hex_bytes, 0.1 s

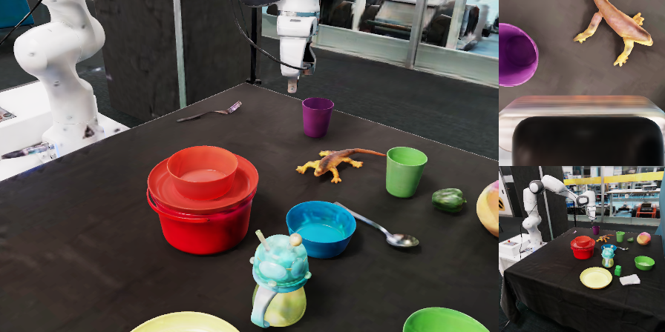R 99 373 990, -2 99 -15, -17 -15 -97, 34. Camera 530, 0 51 86, 100 -1 0

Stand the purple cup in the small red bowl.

8836D181081480780192B
